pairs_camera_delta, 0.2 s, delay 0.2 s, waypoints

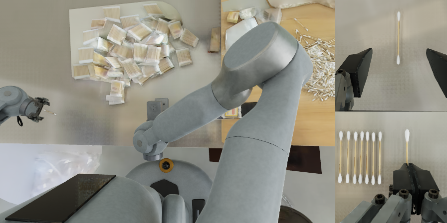R 0 3 883, 16 -24 96, 99 -1 -17, 4. L -549 -1 975, -18 10 98, 34 -93 16, 61. Camera 850, -17 -23 -96

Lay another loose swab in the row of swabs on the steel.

R: position x=-4 y=+8 z=+5 rotation rx=-0.6 ry=+0.0 rz=+0.1 grip=-4 | L: position x=-1 y=+0 z=+6 rotation rx=-0.1 ry=+0.0 rz=+0.6 grip=+1
